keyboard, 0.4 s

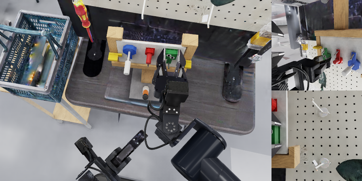R 97 552 296, 10 0 100, 100 1 -10, 33. L 17 673 92, 70 -22 68, -12 -97 -19, 28. Camera 857, 0 94 33, 100 0 0

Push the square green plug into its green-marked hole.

R> a1 r1 x12
